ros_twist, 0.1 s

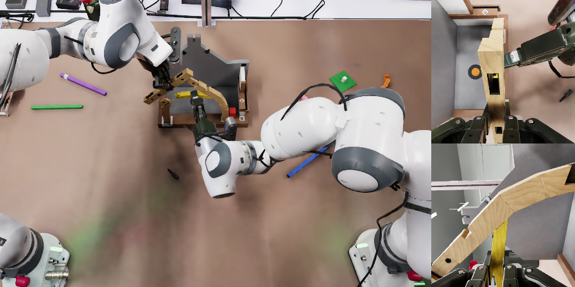R 469 50 185, 97 25 1, 1 0 -100, 16. L 474 126 243, -1 -26 -97, -100 1 1, 19. Camera -188 0 1147, 45 -2 -89, -1 -100 1

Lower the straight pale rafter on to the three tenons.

right_twist: {linear: {x: 0.000, y: 0.000, z: 0.000}, angular: {x: 0.00, y: 0.00, z: 0.00}}
right_gripper: {position: 0.000}
left_twist: {linear: {x: 0.001, y: -0.002, z: -0.007}, angular: {x: 0.00, y: 0.00, z: 0.00}}
left_gripper: {position: 0.000}
